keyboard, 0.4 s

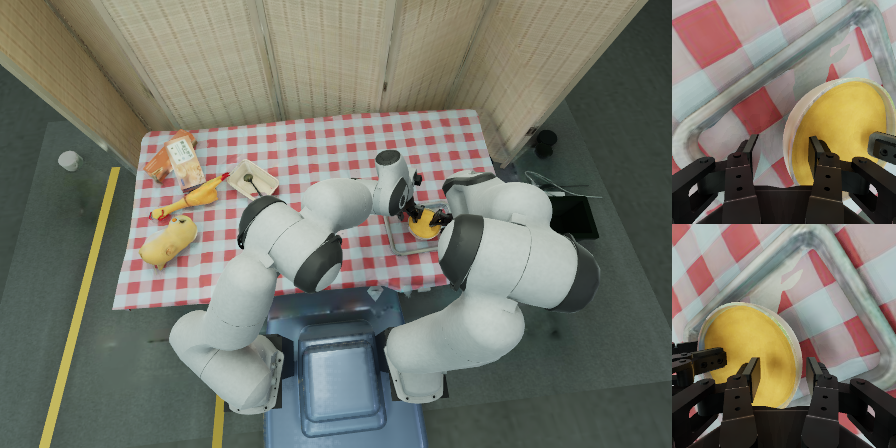R 347 1074 424, -35 92 18, 84 39 -37, 40. L 249 1093 466, 34 93 -16, 85 -37 -37, 40. Camera 1141, 0 93 38, 100 0 0

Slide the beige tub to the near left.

-
